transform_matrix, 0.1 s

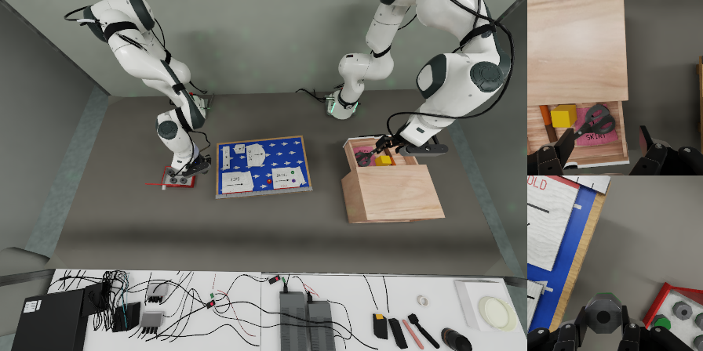R 489 -322 194, 3 -1 -100, 44 -90 2, 39. L 502 505 396, 0 0 -100, 0 -100 0, 72. Camera 833 38 1054, -33 -4 -94, 0 100 -4
right matrix: 0.898 0.439 0.027 0.489 0.440 -0.898 -0.010 -0.322 0.020 0.021 -1.000 0.194; gripper: 0.039
left matrix: 1.000 -0.002 0.005 0.502 -0.002 -1.000 -0.003 0.505 0.005 0.003 -1.000 0.396; gripper: 0.072

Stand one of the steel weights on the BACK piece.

right matrix: 0.867 0.499 0.001 0.527 0.499 -0.867 0.001 -0.222 0.001 -0.001 -1.000 0.198; gripper: 0.000
left matrix: 1.000 -0.002 0.004 0.502 -0.002 -1.000 -0.001 0.505 0.004 0.001 -1.000 0.396
